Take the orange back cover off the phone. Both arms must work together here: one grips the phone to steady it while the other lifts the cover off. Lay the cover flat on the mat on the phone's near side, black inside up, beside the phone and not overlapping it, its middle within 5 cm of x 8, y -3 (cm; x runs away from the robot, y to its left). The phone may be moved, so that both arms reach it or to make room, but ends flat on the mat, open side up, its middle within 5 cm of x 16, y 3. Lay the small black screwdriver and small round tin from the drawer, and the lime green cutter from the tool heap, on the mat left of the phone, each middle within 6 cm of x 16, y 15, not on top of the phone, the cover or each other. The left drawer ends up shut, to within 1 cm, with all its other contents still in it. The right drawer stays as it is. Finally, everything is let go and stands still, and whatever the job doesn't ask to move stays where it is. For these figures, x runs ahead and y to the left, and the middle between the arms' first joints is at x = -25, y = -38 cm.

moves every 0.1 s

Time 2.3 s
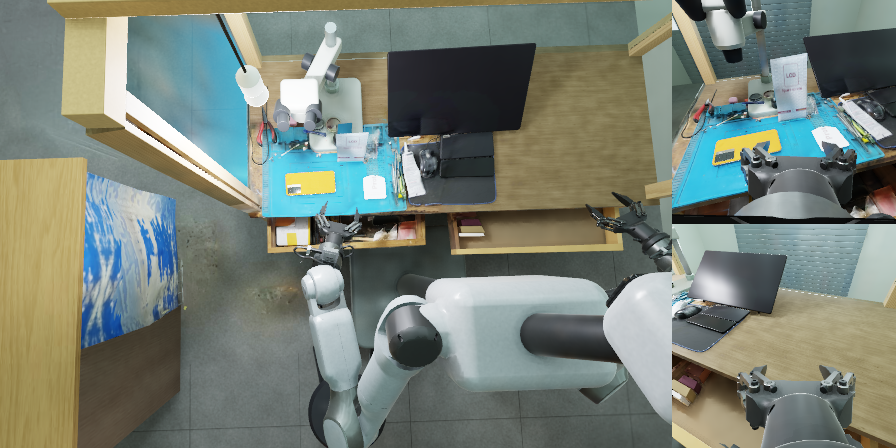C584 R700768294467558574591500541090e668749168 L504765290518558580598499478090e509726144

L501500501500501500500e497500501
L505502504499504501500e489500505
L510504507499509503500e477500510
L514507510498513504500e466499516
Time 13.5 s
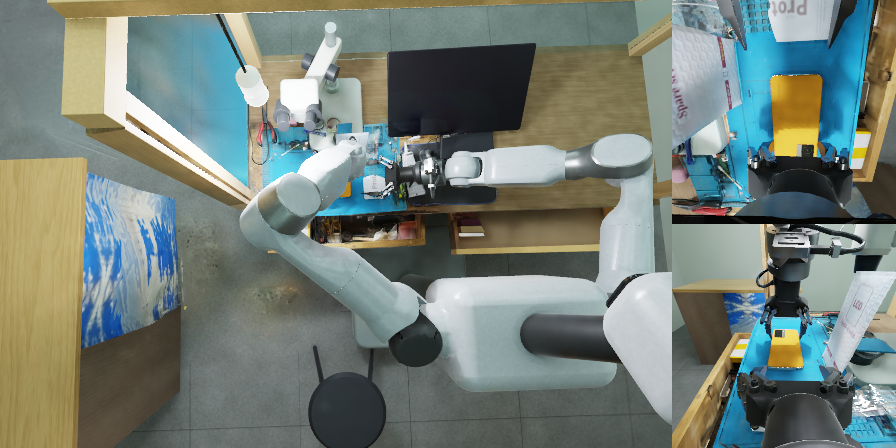C584 R517781311410543498497499600090e661694300 L484790307471596497503498400075e474648266

R487504487e488506501
R494502495e495503500
R498501499
hold
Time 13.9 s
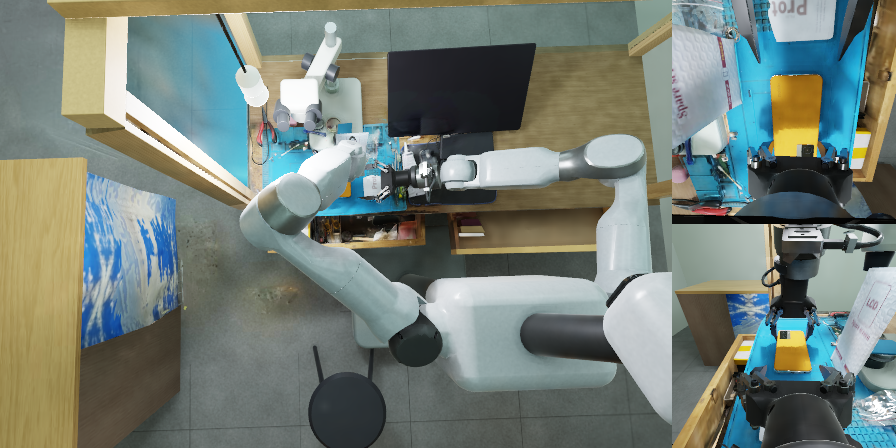C584 R515781308410543497496499600090e658697300 L484790307471596497503498400075e474648266

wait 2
R489506499499500501500e496516497
R472517499498500501500e488542491
R469521497497501500500e485548488
R482511497497502501500e491528492
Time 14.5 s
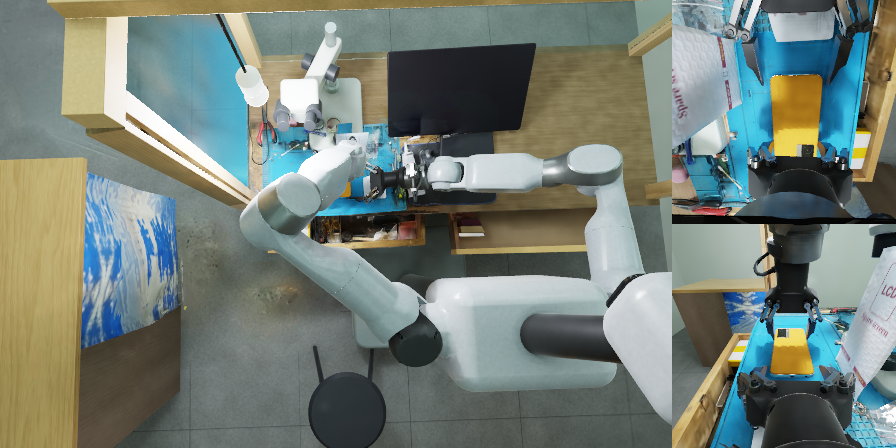C584 R506787308410543497497501600090e655707297 L484790307471596497503498400075e474648266

R494502498
hold
hold
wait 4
R500500500500500500493
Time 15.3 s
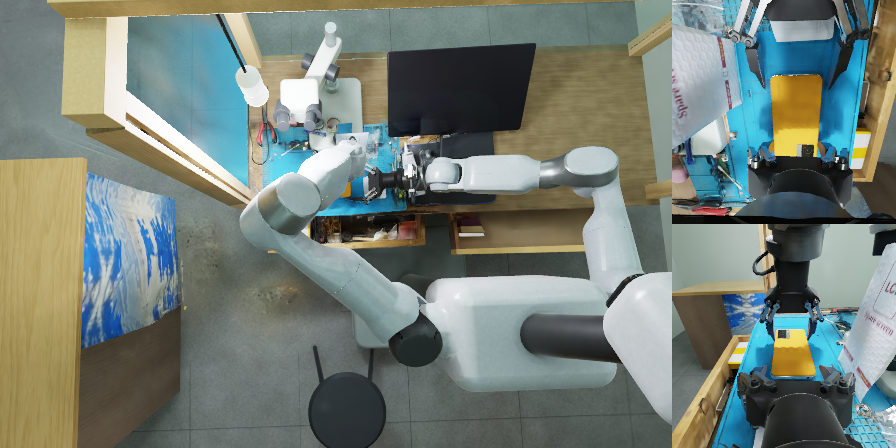C584 R506787308409542497498502600089e654709297 L484790307471596497503498400075e474648266

R500500500500500500493
R500500500500500500486
R500500500500500500486
R500500500500500500486
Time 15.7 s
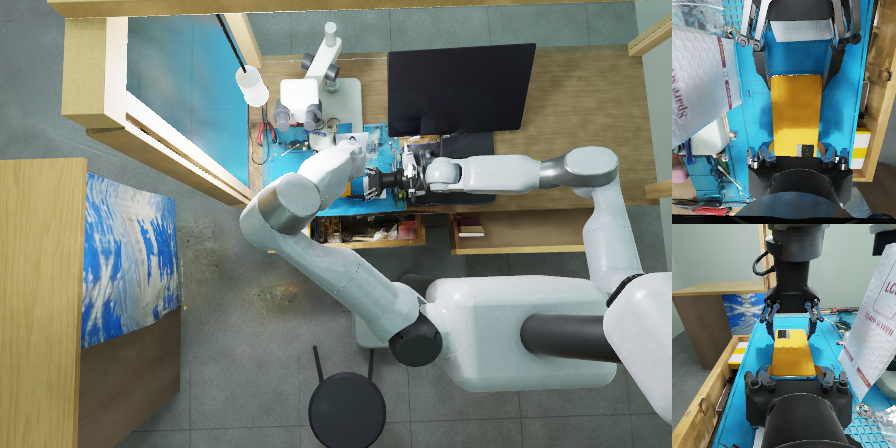C584 R506787308409542497498502600074e654709297 L484790307471596497503498400075e474648266

R500500500500500500488e503505498
R500500500500499500489e503505498
R500500500500500500493
R501500500500500499493
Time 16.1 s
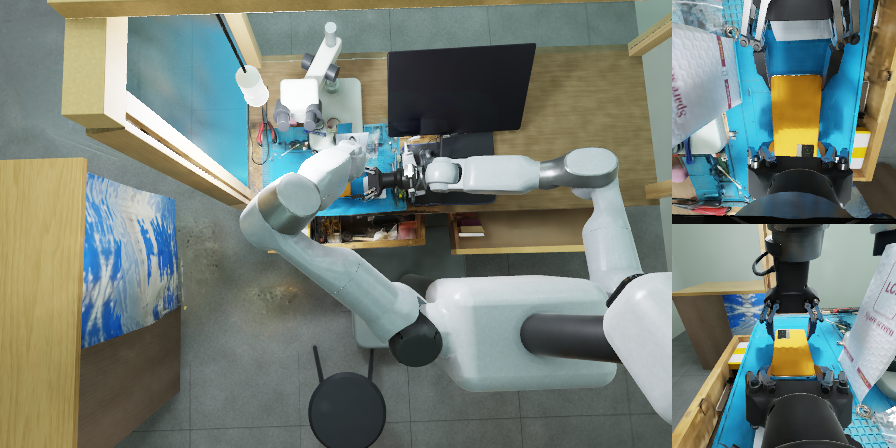C584 R505787308409542497497502600073e655710296 L484790307470595497503498400075e474648266

R501500500500500500493
hold
hold
hold
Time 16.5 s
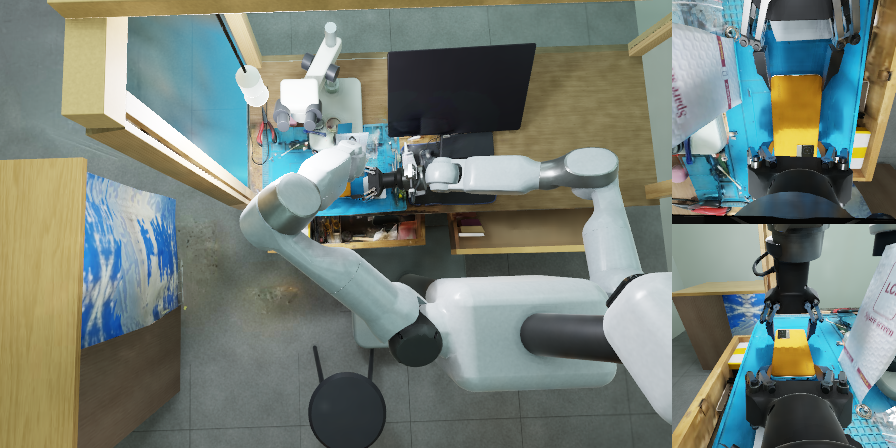C584 R506787308409542497497502600073e655711296 L484790307470595497503498400075e474648266

R500496500
R500491500
R500492500
R499495500
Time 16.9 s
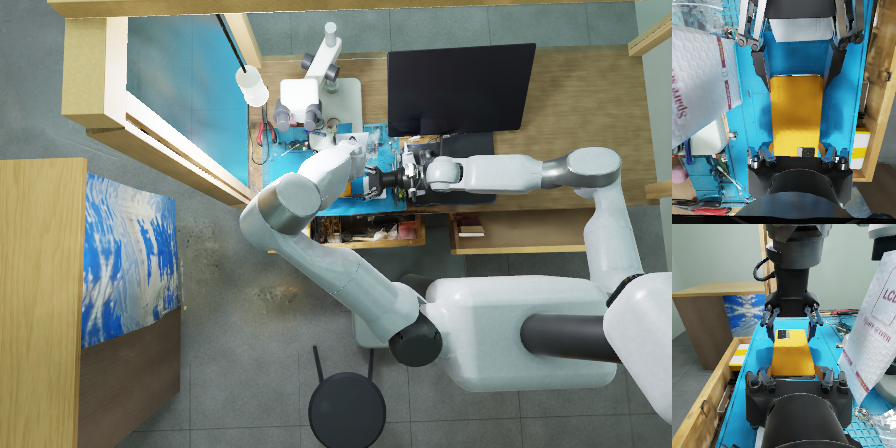C584 R506785308409542497497502600073e656710296 L484790307471596497503498400075e474648266

R500498500500500500514
R500498500500500500508e503507497
R499501500500500500505e503509496
R499504499
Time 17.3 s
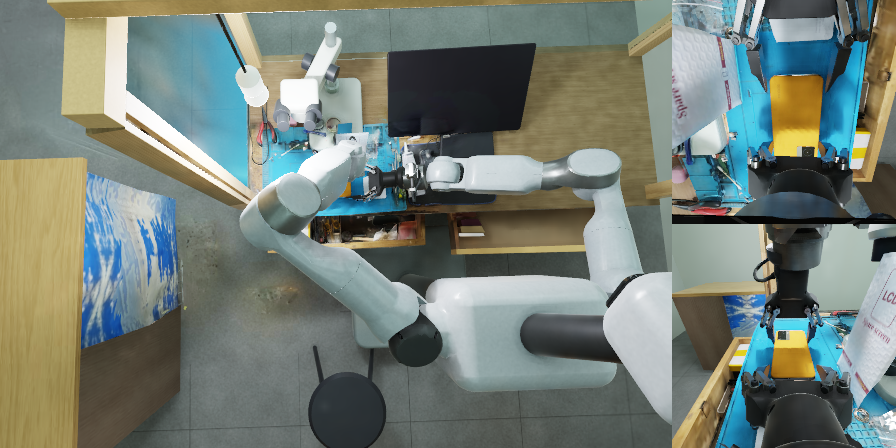C584 R506785308409542497497502600081e656711296 L484790307471596497503498400075e474648266

R500506500
R500505500
R499503499500500500493
R499502498500500500493
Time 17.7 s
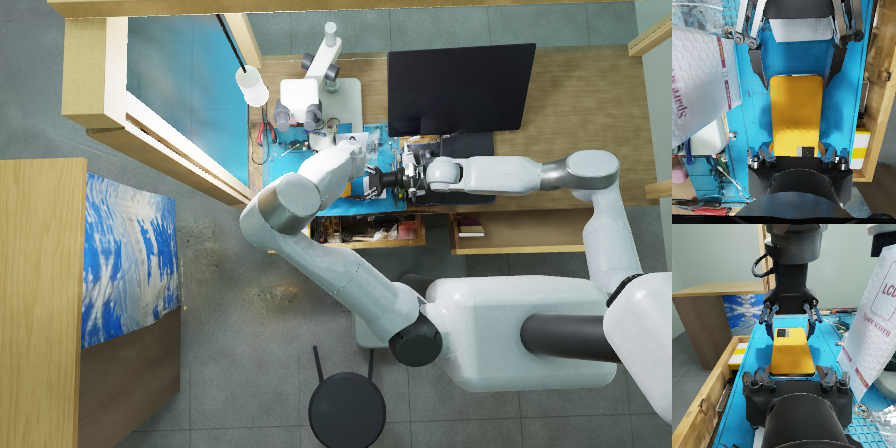C584 R506787309409542497498502600078e656713295 L484790307471596497503498400075e474648266

R499501499501499500486e502508496
R499501499501499499487e503509496
R500501501499501500489
R500500500500501500493
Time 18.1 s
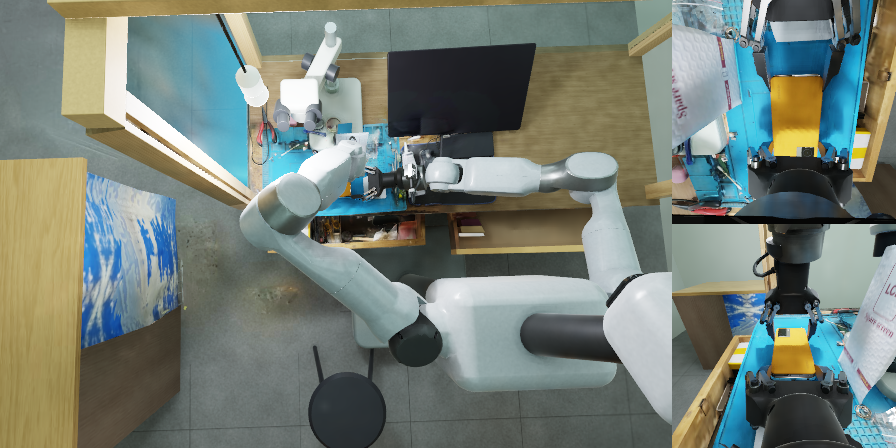C584 R506787308409542497497502600073e657715294 L484790307471596497503498400075e474648266

R500501500500500500493
R500500500500499500493
hold
hold
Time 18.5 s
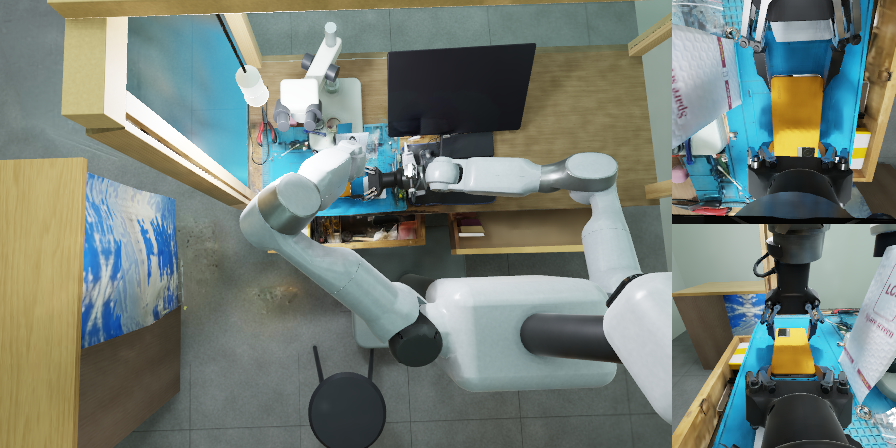C584 R505787308409542496497502600073e657715294 L484790307471596497503498400075e474648266

hold
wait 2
R501496500
R501492500
R508490500
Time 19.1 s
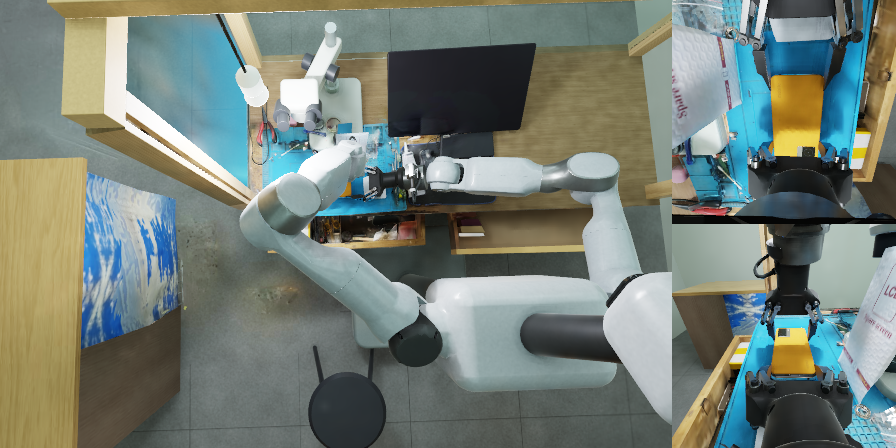C584 R506786308409542496497502600073e658714294 L484790307471596497503498400075e474648266

R515490501
R521493502
R524495502
R525496501
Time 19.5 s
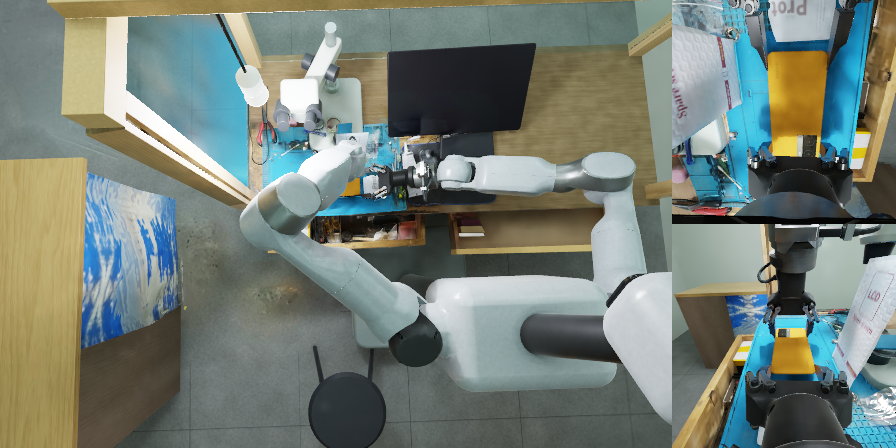C584 R514784309409542496497502600073e666712293 L484790307471596497503498400075e474648266

R525496501
R524493501
R523491502
R515493501
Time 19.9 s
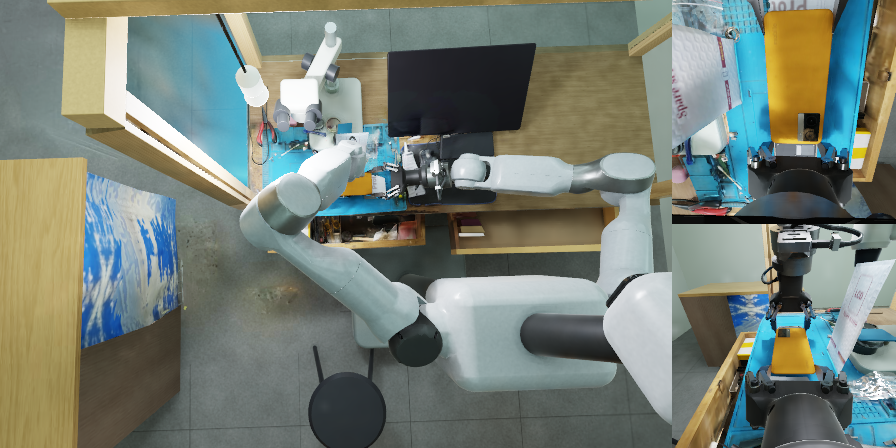C584 R523782309409542496497502600073e674709292 L484790307471596497503498400075e474648266

R515484501
R518473499
R513478502
R505490503
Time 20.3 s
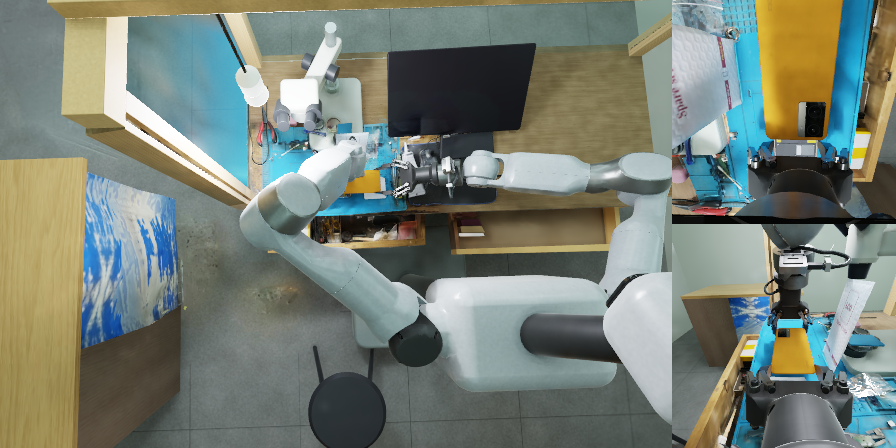C584 R529775309409542497497502600073e680705291 L484790307471596497503498400075e474648266

R500497500
R499498499
R499498499
R499498499
R499498499
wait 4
L499500504
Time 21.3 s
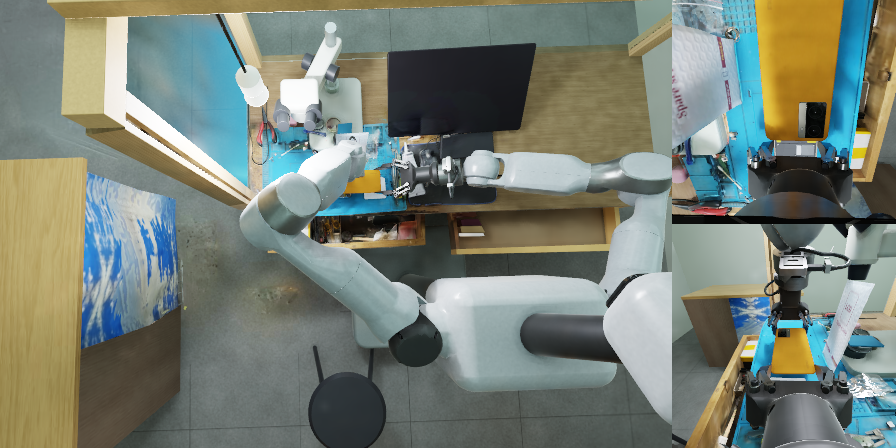C584 R529775309409542496497502600073e680704291 L484790307471596497503498400075e474648266

L498500509
L498500512501499500500
L498500513e515493512
L499500513501500500500e518490514
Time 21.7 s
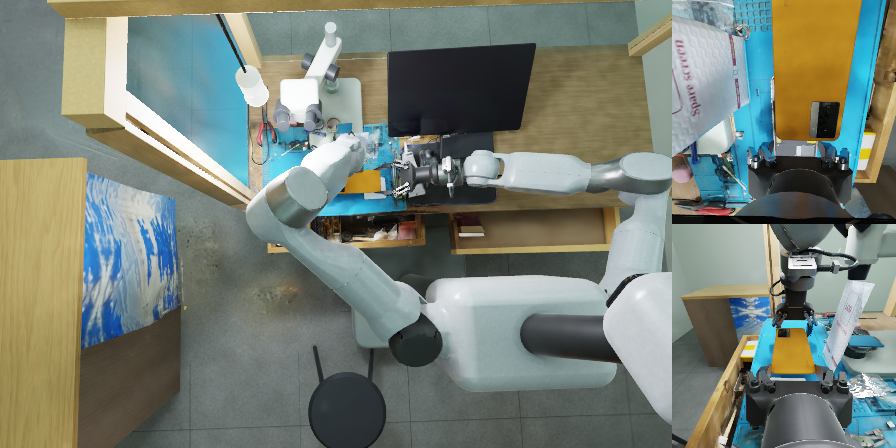C584 R529775309409542496497502600073e680704291 L484790311471596497504498400075e477647269

L496499514
L497499508
L499500503
L501500501501500500514e512491507
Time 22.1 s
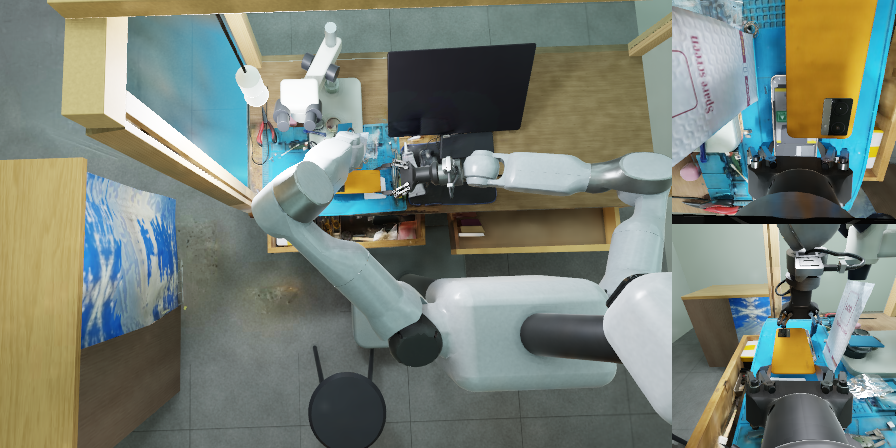C584 R529775309409542496497502600073e680704291 L483790314470596498504499400077e480646270

L501499501501500500514e516489509
L499488499503500500510
L500480497506499499500
L502472484506500492500
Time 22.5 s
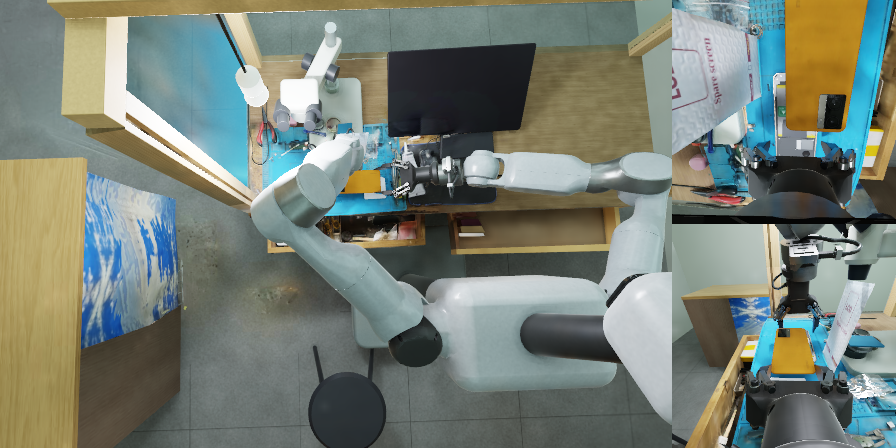C584 R529775309409542496497502600073e680704291 L483785313473596503503504400088e479640265

L504467471505501485500e479463442
L503466470503500482500e481467437
L503466477501500482500
L502467486500499482500
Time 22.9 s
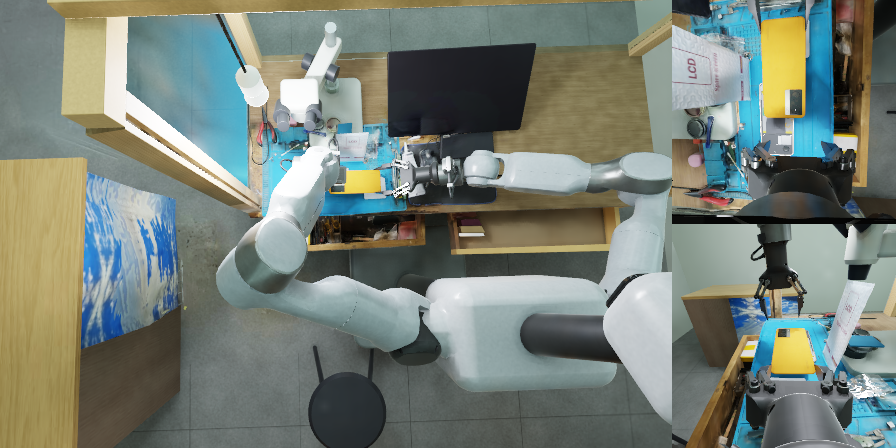C584 R529775309409542496497502600073e680704291 L485771302498600505502505400088e470630242

L503467492500499482500
L501467496500499482500
L501467498500498482500
L498480502501497490500
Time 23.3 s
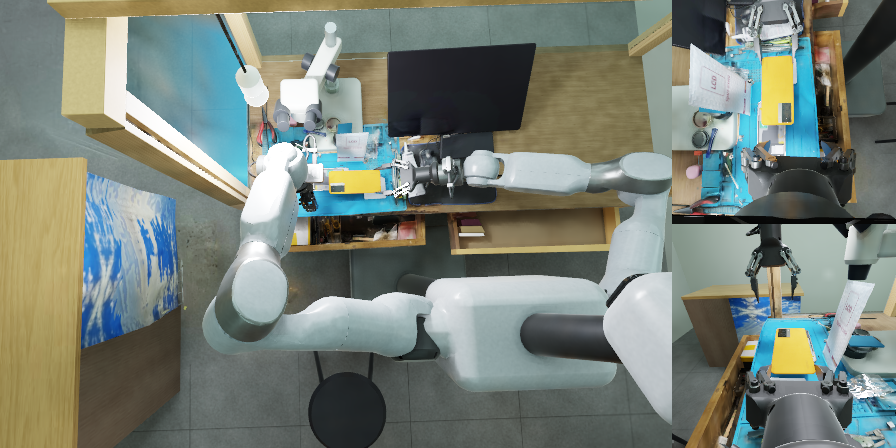C584 R529775309409542496497502600073e680704291 L487760298522598502502501400088e465630228

L496492505502497497500
L501498502e500500497
L501498502
L501497503
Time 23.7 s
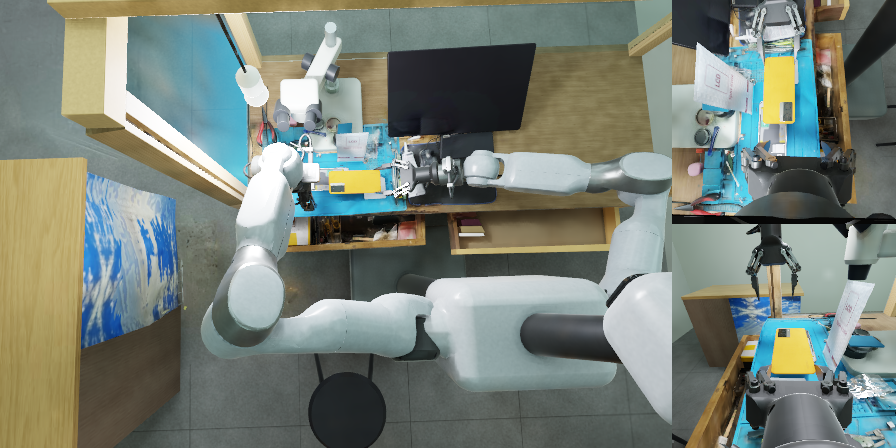C584 R529775309409542496497502600073e680704291 L486759298523597502503502400088e464631226

L501497503
L500498502
L500499500
hold
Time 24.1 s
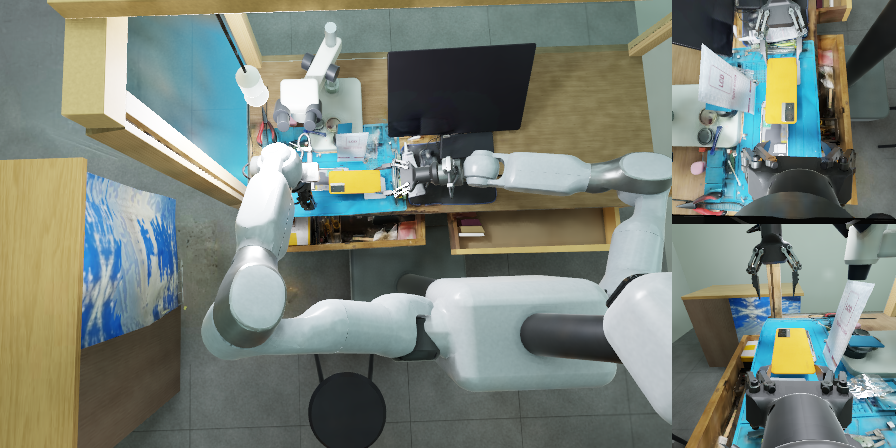C584 R529775309409542496497502600073e680704291 L486758299524597503504503400088e465630226

hold
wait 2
R497484492500500507490
R495467485501500515490
R496463482500500517490
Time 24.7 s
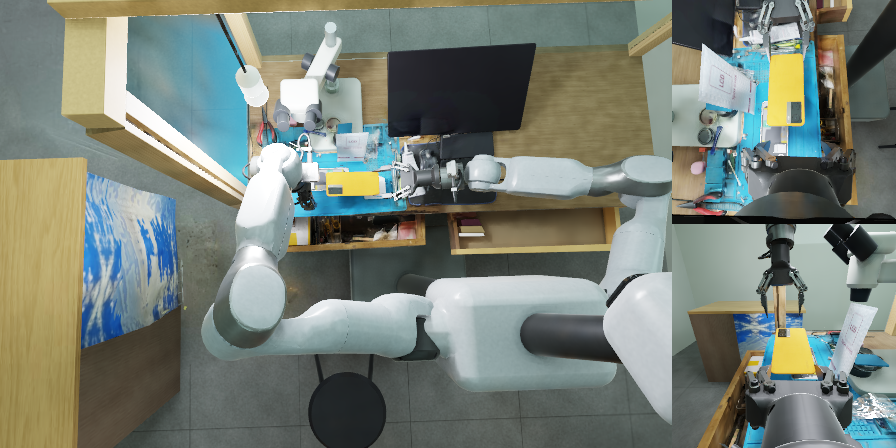C584 R526765305404529496496500600073e682706289 L486758299524597504504503400088e465630226

R497465483500501517490
R499480491522496511490
R501498497543492503490
R501502502550492501490
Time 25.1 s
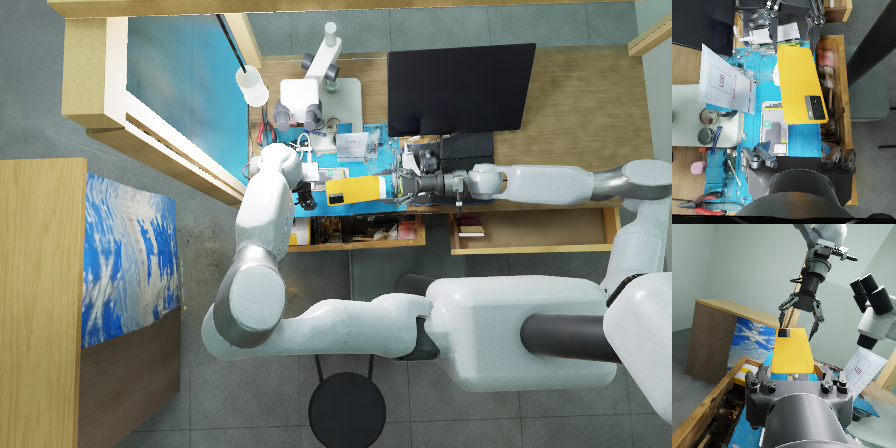C584 R526757301402518497489458590073e684707288 L486758299524597504504503400088e465630226

R500500502551492502490
R501501501550491502490
R501502502550491501490
R500501504551492501490
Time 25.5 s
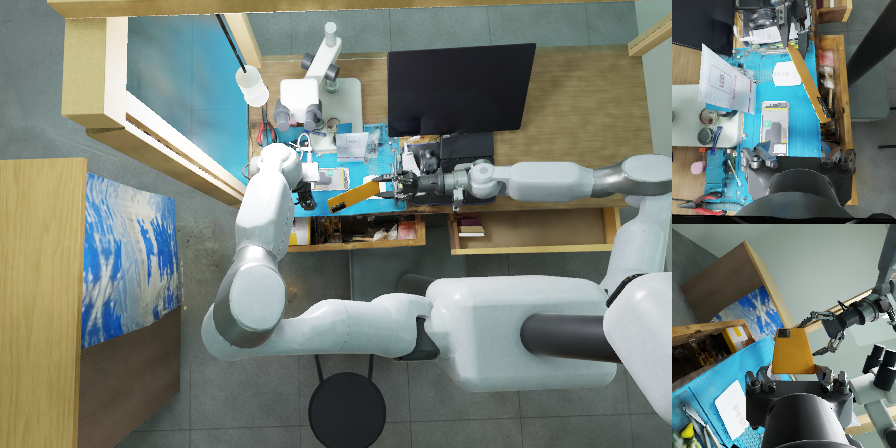C584 R526757300402518497482408534073e682703290 L486758299524597504504503400088e465630226

R500500503551492502490
R500500502551491502490
R500501502551491502490
R500500502551491502490
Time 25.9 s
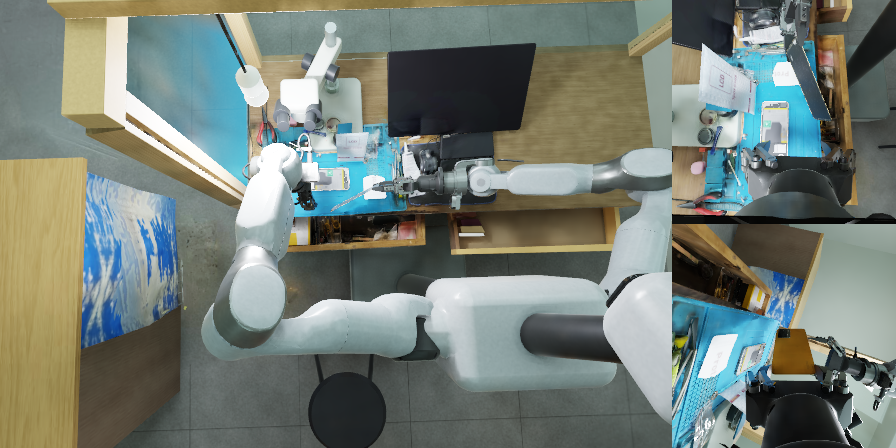C584 R526757299402518498485411457073e679698293 L486758299524597504504503400088e465630226

R500501501551491501490
R500500501551491501490
R500500500551491501490
R500500500551490501490
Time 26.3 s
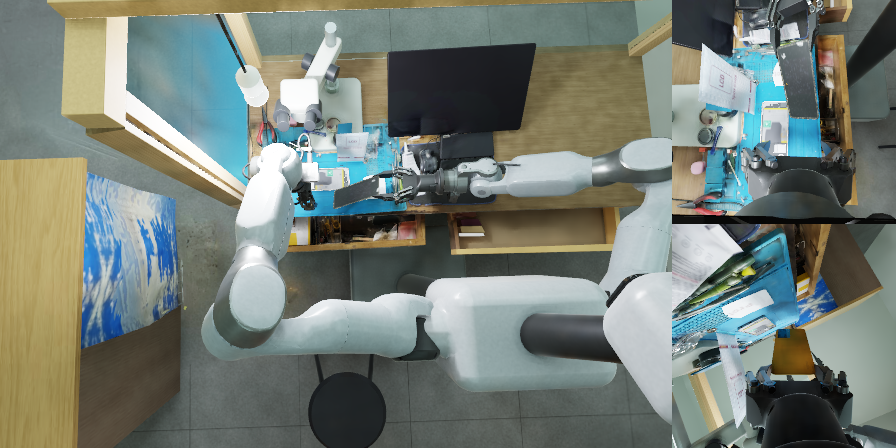C584 R526758299402517499495467406073e674690296 L486758299524597504504503400088e465630226

R500500498551490501490
R499500499528494501490
R499500498506498500490e502503499
Re506507497
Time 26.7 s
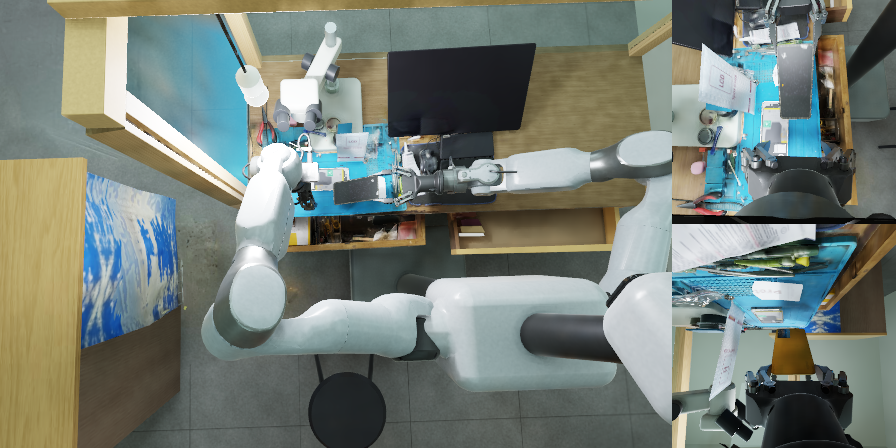C584 R526759298402518498502501400073e670685298 L486758299524597504504503400088e465630226

R501499502
hold
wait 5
L515503501499501495500
L530505502499501490500
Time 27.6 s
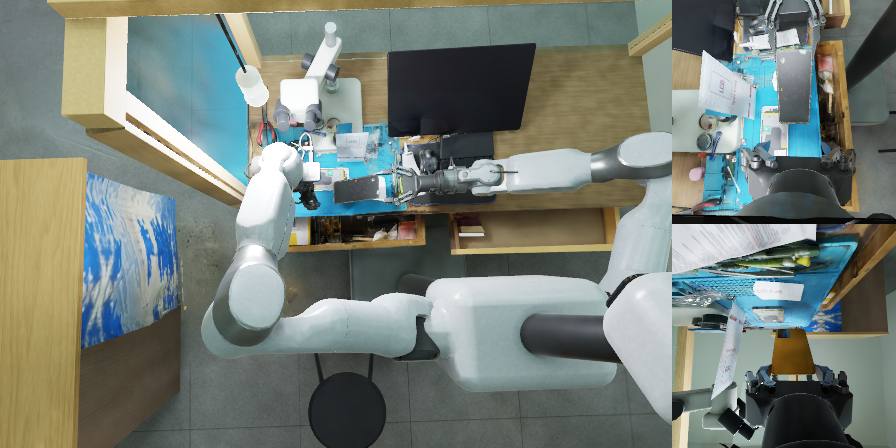C584 R526758299402517498502501400073e671686298 L491759299529596503503502400088e464632227

L533506502499500489500
L533506503499500489500
L534507503499501488500
L531507502499501489500
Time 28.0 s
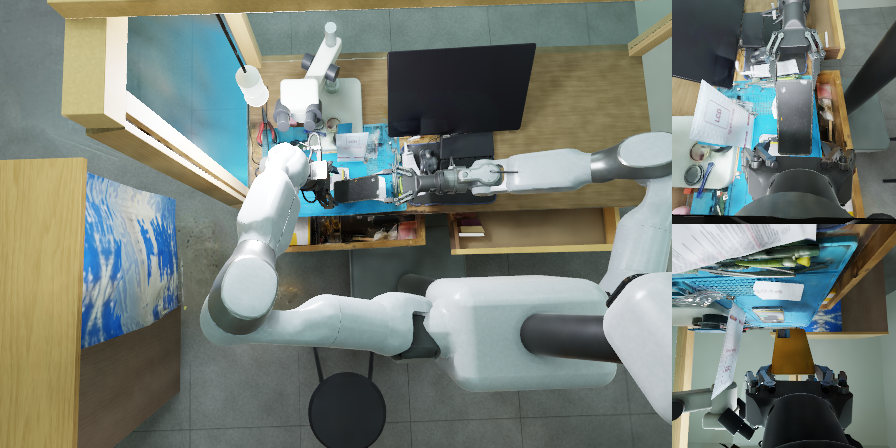C584 R526758299402517499502501400073e671686298 L504761300543590502503501400088e461637229

L524509501499500492500
L519510501500500495500e494516506
L515510502500500497500
L511507501
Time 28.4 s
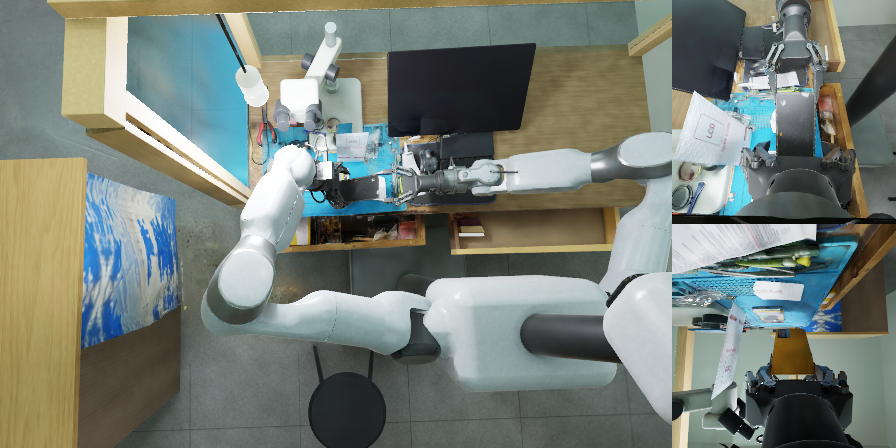C584 R526758299402517499502501400073e671686298 L512764300550586501503500400088e459643232

L507507500
L506508500
L505508499
L504507499
